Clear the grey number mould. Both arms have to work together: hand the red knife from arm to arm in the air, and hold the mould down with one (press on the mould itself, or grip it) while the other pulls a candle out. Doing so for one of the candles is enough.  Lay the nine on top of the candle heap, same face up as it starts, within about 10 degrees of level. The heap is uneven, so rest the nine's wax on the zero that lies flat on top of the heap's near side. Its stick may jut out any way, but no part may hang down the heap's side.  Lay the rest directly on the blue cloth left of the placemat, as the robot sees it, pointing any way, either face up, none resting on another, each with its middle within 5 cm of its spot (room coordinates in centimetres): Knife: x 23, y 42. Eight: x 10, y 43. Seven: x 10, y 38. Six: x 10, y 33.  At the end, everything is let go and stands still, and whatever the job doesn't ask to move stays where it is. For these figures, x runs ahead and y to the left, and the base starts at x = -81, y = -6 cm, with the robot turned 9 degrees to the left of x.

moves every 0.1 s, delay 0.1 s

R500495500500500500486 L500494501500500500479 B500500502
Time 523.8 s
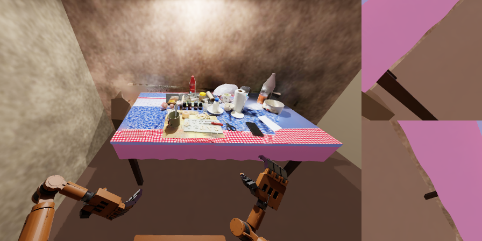C535 R609678359485576563401493485114e606644242 L399694342470526592595505529121e386642250 E500536

R501490500500499500486 L497486505501500501479
R501492499 L496487504
R501491500500500499490 L497487504502500501489
R500488500500500499491 L497485504502500501491
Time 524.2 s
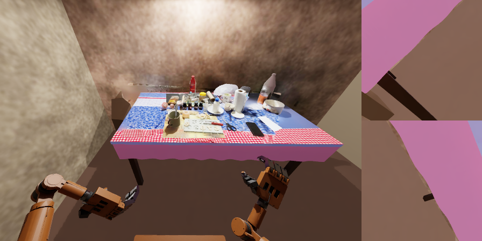C535 R609674359484575564401492485100e608644241 L399691341471526592596505529100e386642250 E500536

R500487500 L497484503
R500493500 L497489503
R500493500 L498489504
R500488500 L498485504
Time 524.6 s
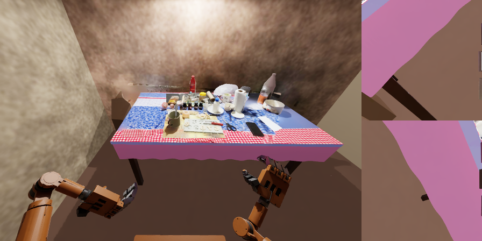C535 R609670359485576564401493486091e610643239 L399686341471526592596505529090e386642251 E500536

R501487500 L498483504
R500491500 L498487504
R500496500 L497493504
L497497503
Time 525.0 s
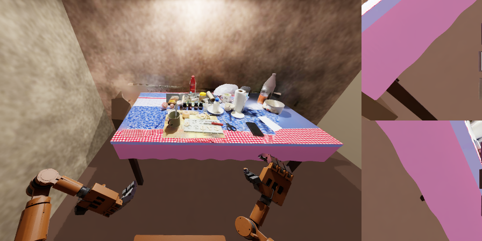C535 R609665359485576564401493486091e612643237 L399682341471526592596505529091e386642252 E500536

L498497503
L498497504
L497497504
L497497503
L499498502
hold
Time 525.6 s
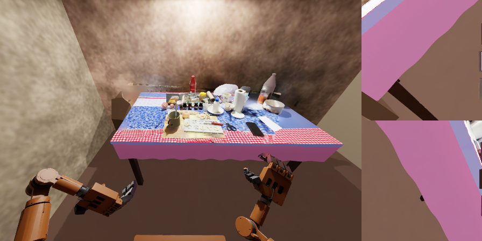C535 R609665359485576563401493485091e612643237 L399681342470525592595505529091e386641253 E500536

R498499502500500501500e499500501
R492493507500502503500e495501506
R484486512500504506500e490501513
R475480517499504509500e485501518
R467475520498504511500e481500522
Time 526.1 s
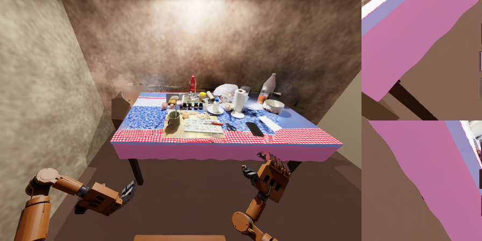C535 R605661362484576563401488490091e609643241 L399681342470525592595505529091e386641253 E500536

R458470521497503512500e477499527
R448466520495501514500e474497530
R439461518494498514500e472495532
R431457514493495513500e470492533
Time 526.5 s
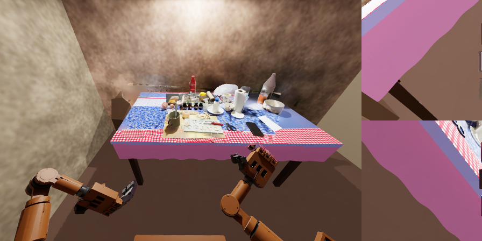C535 R586648370472576559405470494091e600642252 L399681342470525592595505529091e386641253 E500536

R426455508492492512500e469489532
R422451501492488511500e470487531
R423451494493486508500e472486529
R426451488494485506500e473484526
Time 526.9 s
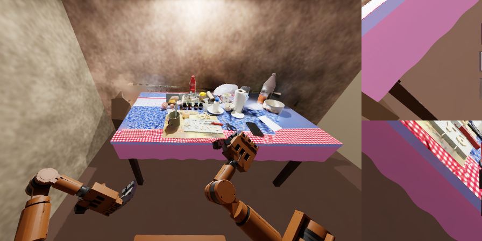C535 R554629373453577544412454487091e588638265 L399681342470525592595505529091e386641253 E500536

R433454483495484503500e475485522
R442459480496484501500e479486518
R454466480498487500500e483488514
R466474483499490500500e487490510
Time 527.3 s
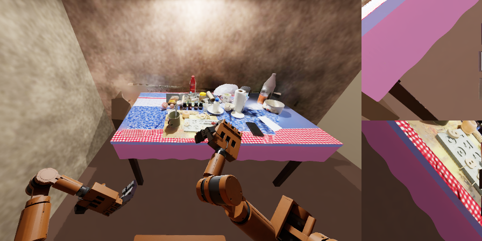C535 R528611365443578526418450472091e578632274 L399681342470525592595505529091e386641253 E500536

R481486490499494500500e493494506
R493494496e498498502
R499499499
hold
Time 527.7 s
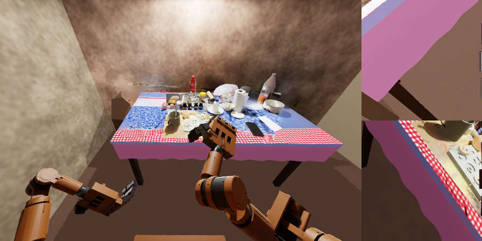C535 R521606362442578521421450466091e575630277 L399681342470525592595505529091e386641253 E500536

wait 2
L502500502500501501500e501500502
L508499507501503505500e503499506
L515496515503505510500e505498510
L521492522505508514500e508496515
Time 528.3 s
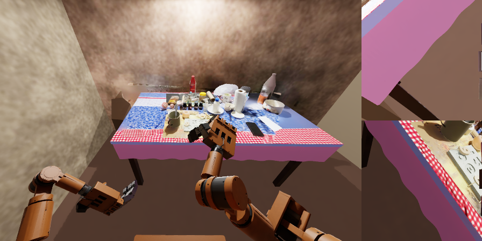C535 R521606362442578521421450466091e575630277 L400680343472523593596508527091e386641254 E500536

L525485529508510518500e510495519
L528476534512511521500e511494521
L530465538516511522500e511493522
L531454540520511523500e511491523
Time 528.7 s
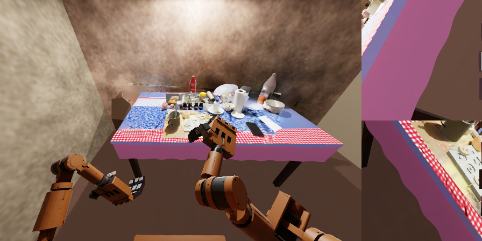C535 R521606362442578521421450466091e575630277 L412672357483502599593534515091e391639263 E500536

L532445539522510523500e510490523
L532437536524509521500e509489523
L533432530525509519500e508489521
L532434522523508516500e507490518
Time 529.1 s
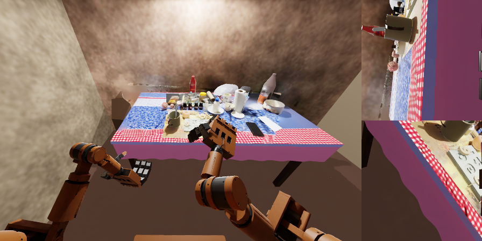C535 R521606362442578521421450466091e575630277 L425652371501470596582555516091e394635271 E500536

L527440515520506512500e506491516
L521454509515504508500e504493512
L513472504509502505500e502496507
L505489501504501502500e500498502
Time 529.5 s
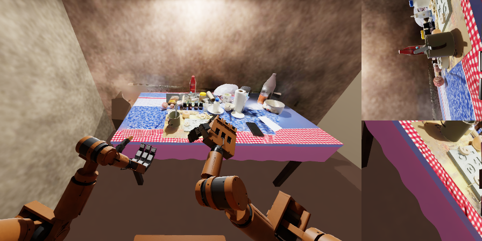C535 R521606362442578521421450466091e575630277 L437626378518444581573563527091e397632277 E500536

L500498500
hold
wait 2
L503495505502501503500e500498503
L511481516509505509500e497493510
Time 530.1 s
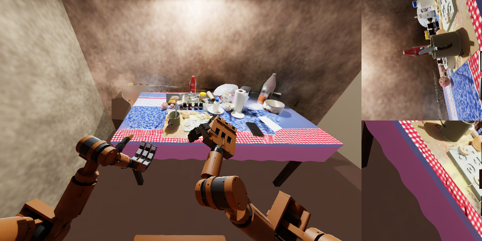C535 R521606362442578521421450466091e575630277 L438624379520443580572564528091e397630279 E500536

L521463528518509518500e492488518
L532447533525513526500e490482524
L543440531530516532500e487477527
L550437524533517536500e485474528
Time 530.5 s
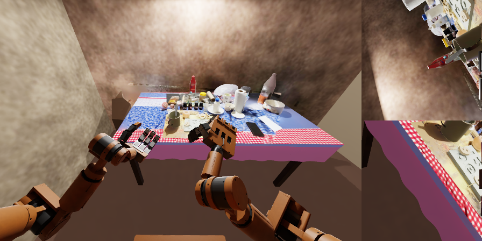C535 R521606362442578521421450466091e575630277 L449607390550433555556574538091e394625286 E500536

L554445513532517539500e486472527
L552458503528516536500e487474523
L542470499523512529500e490478518
L525485498514507518500e494486511
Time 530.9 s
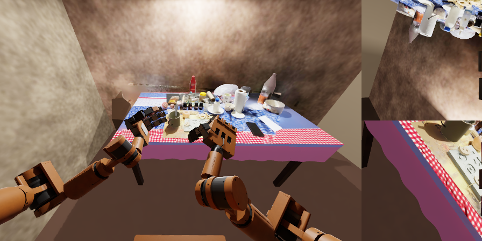C535 R521606362442578521421450466091e575630277 L471587395589457511528574561091e389615296 E500536

L510494499505503507500e498495504
hold
hold
hold
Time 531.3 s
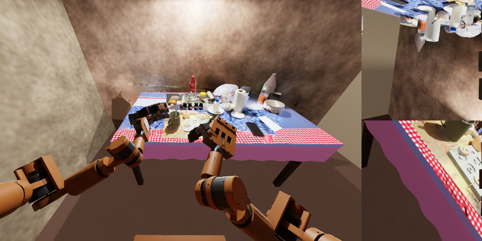C535 R521606362442578521421450466091e575630277 L476584394594467504523571567091e387612299 E500536

hold
B505498499
B509497498
B514495497
B517494496
B519493496
B519493495
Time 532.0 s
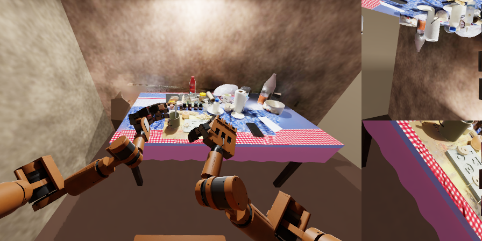C534 R520602367442578521421450466091e575626282 L476581400594467504523571567091e387608304 E500536

B519493495
B519493495
B518493495
B518493494
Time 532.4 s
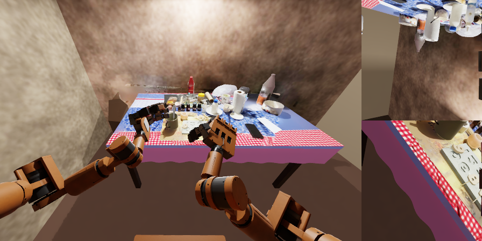C535 R523605360441578521421450465091e578629276 L478583393594467504522571567091e390611297 E500536

B518493494
B519493495
B519493495
B519493495
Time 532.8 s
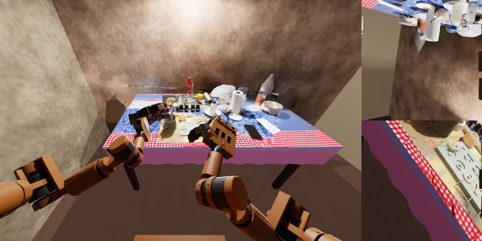C535 R524608361441578520421450465091e580632277 L479586393594467505522571567091e392613296 E500536

B519493495
B519492495
B519492495
B519493495
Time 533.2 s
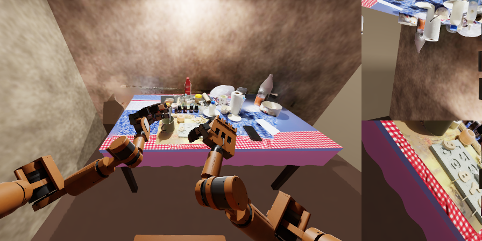C535 R524607361441578521421450465091e579631276 L479585393594467504522571567091e391613297 E500536

B518493494
B518493494
B518493494
B519493495
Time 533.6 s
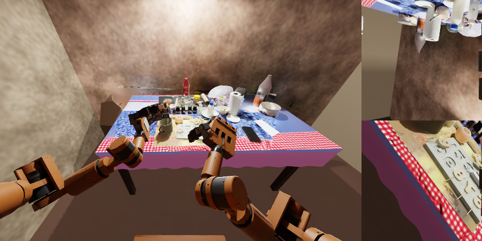C535 R522607361441578520421450465091e577631277 L477585393594467504522571567091e389613297 E500536

B519493495
B519493495
B519493495
B519493495
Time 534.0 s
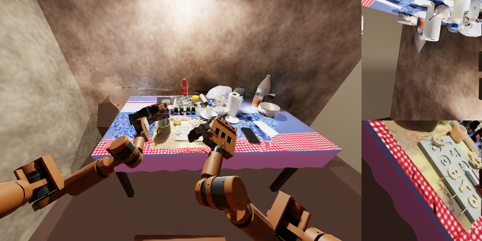C535 R522607363442578522420450467091e576630277 L478585396594467503523571566091e388612301 E500536

B518493495
B518493495
B518493495
B519493495
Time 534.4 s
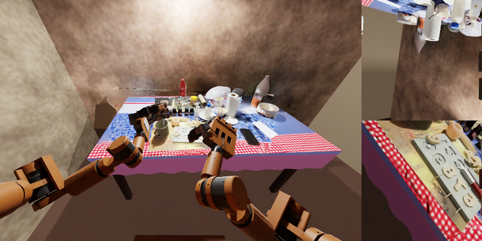C535 R520606363441578520421450465091e575630278 L474584395594467504522571567091e387612299 E500536

B519493495
B519493494
B519493494
B519493494
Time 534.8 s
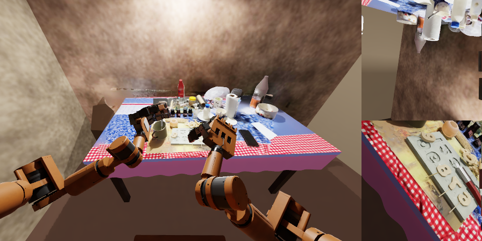C535 R521601360441578521421450466091e576625275 L476579393594467504522571567091e388607297 E500536

B519493495
B519493495
B518493495
B518493495
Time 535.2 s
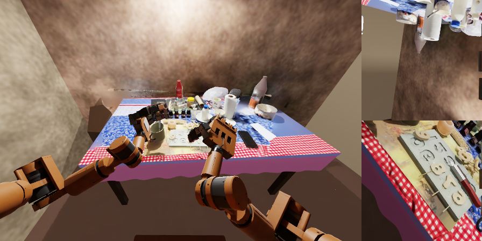C534 R523602365442578521420450466091e577626279 L478580397594467503523571566091e389608302 E500536

B518493495
B519493494
B519493495
B519493495
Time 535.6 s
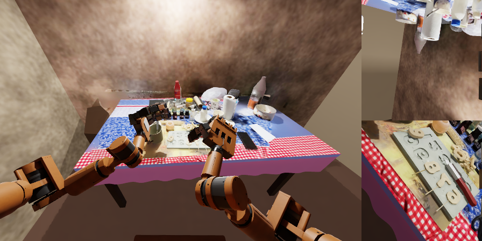C535 R522605363441578520421450464091e578629279 L476583395594467505521571567091e389611297 E500536

B519493495
B519493495
B519493494
B519493495
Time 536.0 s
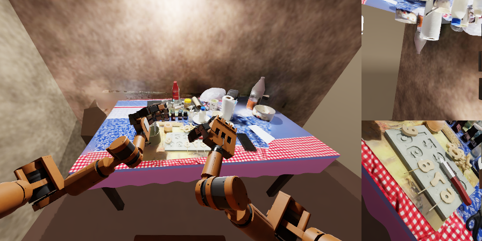C535 R524604363441578520421450465091e579628278 L479583395594467505522571567091e391610298 E500536

B518493495
B518493495
B518493494
B519493494
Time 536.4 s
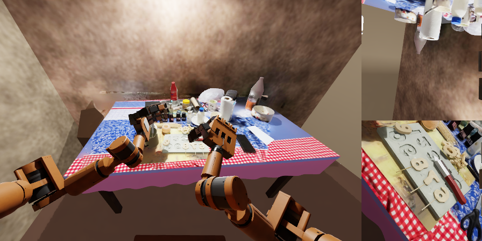C535 R523605367441578521421450466091e578629282 L478583399594467504523571567091e390610304 E500536

B519493495
B519493495
B519493495
B519493495
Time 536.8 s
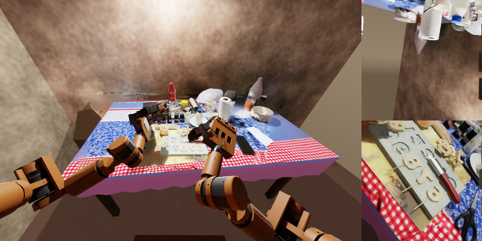C535 R522606362441578521421450466091e577630277 L477584394594467504522571567091e389612298 E500536

B519493494
B519493494
B519493495
B518493495
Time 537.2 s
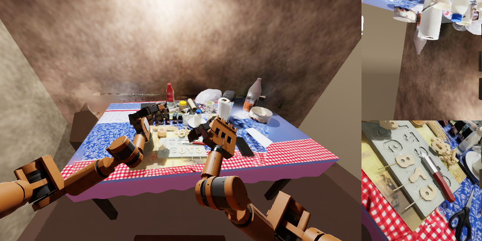C535 R519602360441578521421450465091e573626275 L474581392594467504522571567091e385608296 E500536

B518493495
B518493495
B519493495
B519493495
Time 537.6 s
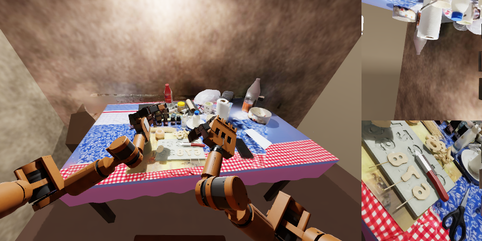C535 R523605363441578521421450466091e578629278 L478583396594467504523571567091e390610300 E500536

B519493494
B519493494
B519493495
B519493495
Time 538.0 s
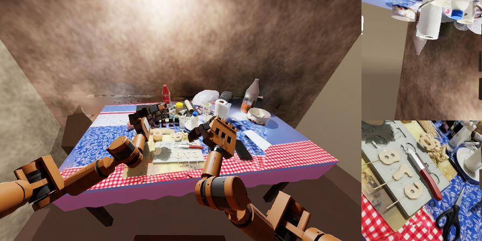C535 R522606362442578521421450466091e576630277 L477584395594467504523571567091e389612299 E500536

B519493495
B519493495
B514495496
B509496497
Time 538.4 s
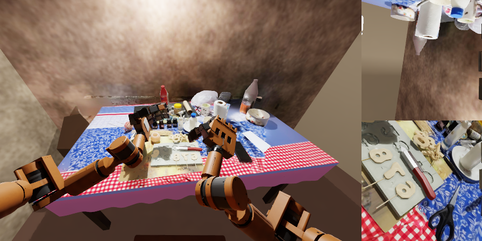C535 R526609362441578521421450466091e580632276 L481587394594467504522571567091e392614298 E500536

B505498498
hold
hold
hold
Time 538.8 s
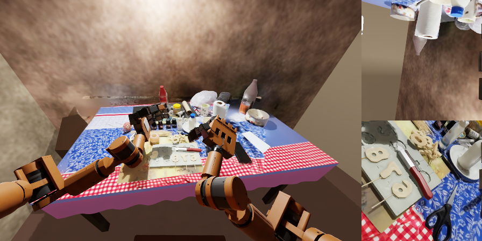C535 R523603362441578520421450465091e579627278 L478581395594467504522571567091e390609298 E500536

hold
R499500501500499499500e501500501
R495503505501497496500e504500503
R491507510501493492500e509500505
R488510515501490488500e514499508
R485514518501488486500e517498511
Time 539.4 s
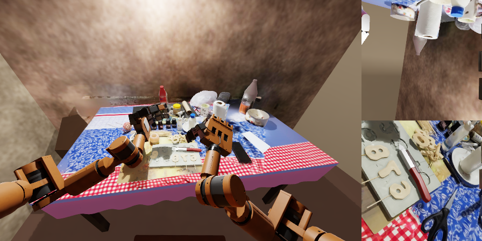C535 R520605365446583517420457459091e581627279 L478581395594467504522571567091e390609298 E500536

R484519520500485484500e521498512
R483524521500483483500e525497513
R483528520500481483500e528496513
R486531520500481482500e530495513
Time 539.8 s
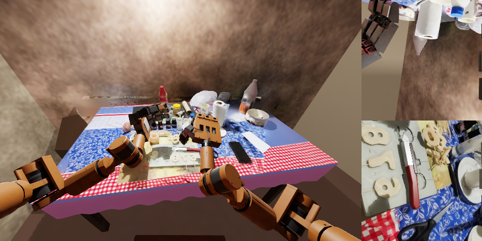C535 R513614373465593507424476440091e590625284 L478581395594467504522571567091e390609298 E500536

R491533519500481483500e531493513
R494533517499480485500e532492512
R498533515499480487500e533491511
R502529513499482490500e532490510
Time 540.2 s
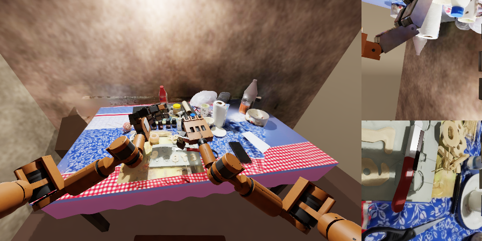C535 R509626380486599501438492422091e601623289 L478581395594467504522571567091e390609298 E500536

R507524512499483492500e531489509
R509519510499484494500e530489507
R513514509500486496500e528489506
R514509508501488499500e527489504
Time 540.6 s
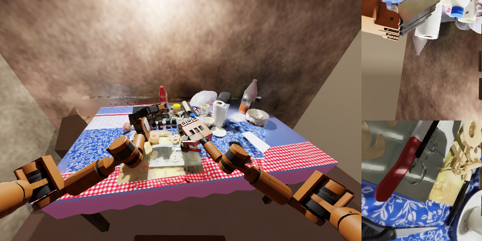C535 R512638386500600498462498408091e616618293 L478581395594467504522571567091e390609298 E500536

R515503507501490500500e523490503
R514500507501492500500e519491502
R511498505501494501500e515493501
R509497504501496501500e511495500
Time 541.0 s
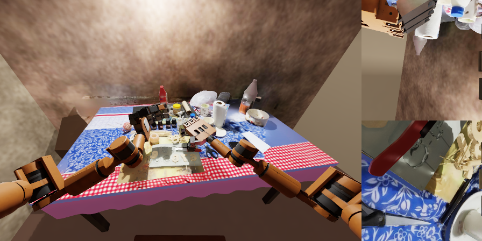C535 R518640389501600499475500403091e625614295 L478581394594467504522571567091e390609298 E500536

R506498502e507497500
R502499501e503498500
hold
hold
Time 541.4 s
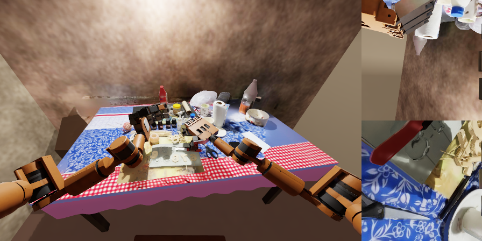C535 R520639390500600500477500403091e627613295 L478581394594467504522571567091e390609298 E500536

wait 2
R502502500500500500483
R504504499500500500483
R504504499
R504504499
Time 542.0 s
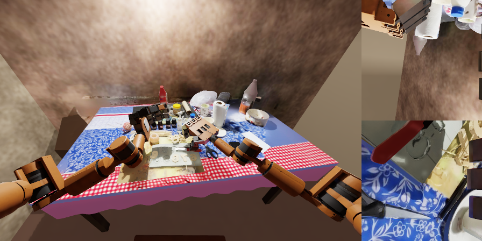C535 R520640389500600500477500403073e628614294 L478581394594467504522571567091e390609298 E500536

R503504499
R501504499500501500486e496508493
R499503499500501500487e495508493
R497504497
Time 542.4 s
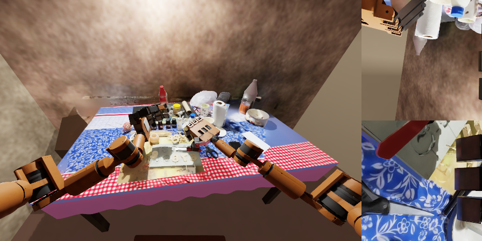C535 R522642390501600501476501403058e628615292 L478581395594467504522571567091e390609298 E500536

R499503498
R499503499
R499503499
R499502499
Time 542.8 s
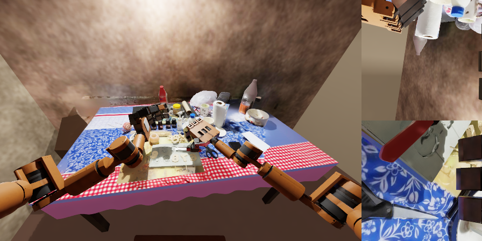C535 R522643389500600500476500403059e627617291 L478581394594467504522571567091e390609298 E500536

R500502500
R499502500
R499502499
R500502499500499500493
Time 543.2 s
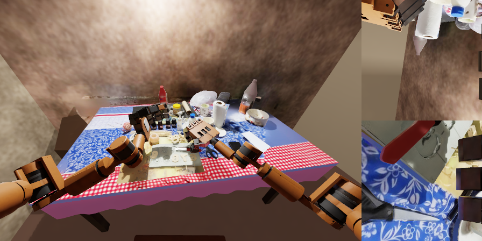C535 R521644389500600500476500403059e626618290 L478581394594467504522571567091e390609298 E500536

R500502500500499500493
R500502500e497504496
R500502500e497505495
R498503498
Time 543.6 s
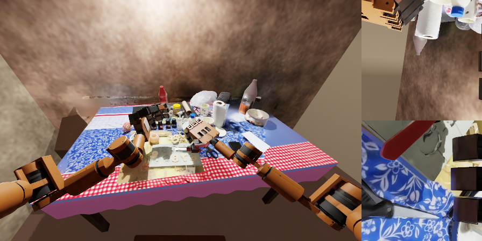C535 R522644389501600501477501403052e626618290 L478581394594467504522571567091e390609298 E500536

R499503499
hold
hold
hold
